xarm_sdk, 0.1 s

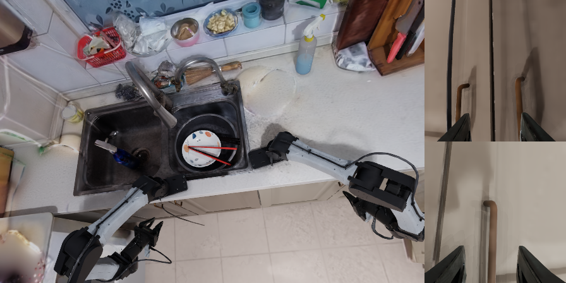R -188 -466 -133, 75 22 -62, -30 95 -3, 41. L -90 334 -138, 60 -47 -64, 62 79 1, 40. Camera -302 -101 928, 42 9 -90, -24 -95 -21
right.set_servo_cartesian([-187.8, -465.6, -133.3, -177.4, 51.8, -160.5])
right.set_gripper_position(353)
left.set_servo_cartesian([-90.0, 333.8, -138.3, 179.4, 50.0, 141.4])
left.set_gripper_position(343)

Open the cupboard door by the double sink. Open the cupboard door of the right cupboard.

right.set_servo_cartesian([-180.8, -461.3, -124.8, -179.2, 54.7, -162.0])
right.set_gripper_position(348)
left.set_servo_cartesian([-65.5, 329.9, -115.7, 179.9, 58.7, 143.6])
left.set_gripper_position(346)
